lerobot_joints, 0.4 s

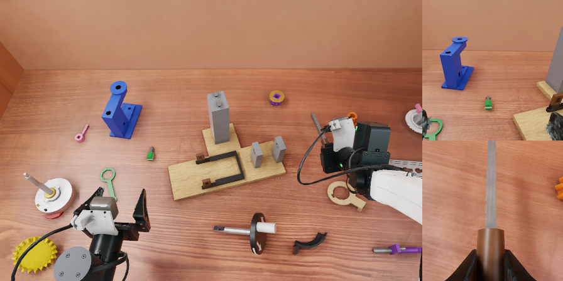R joints -3 104 47 9 -10 -14, 428 -245 57, 68 14 -72, 24 -97 4, 19. L joints -1 2 0 -6 1 0, 242 249 175, 99 -1 -14, -1 -100 0, 92. Camera 54 8 754, 49 8 -87, 5 -100 -6
{"right_j1.pos": -3.0, "right_j2.pos": 103.6, "right_j3.pos": 46.7, "right_j4.pos": 9.1, "right_j5.pos": -10.4, "right_j6.pos": -13.8, "right_grip.pos": 20, "left_j1.pos": -0.6, "left_j2.pos": 2.2, "left_j3.pos": 0.0, "left_j4.pos": -6.2, "left_j5.pos": 0.7, "left_j6.pos": 0.4, "left_grip.pos": 100}

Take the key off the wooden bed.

{"right_j1.pos": -3.8, "right_j2.pos": 108.7, "right_j3.pos": 45.7, "right_j4.pos": 14.3, "right_j5.pos": -13.8, "right_j6.pos": -15.4, "right_grip.pos": 0, "left_j1.pos": -0.6, "left_j2.pos": 2.2, "left_j3.pos": 0.0, "left_j4.pos": -6.2, "left_j5.pos": 0.7, "left_j6.pos": 0.4, "left_grip.pos": 100}
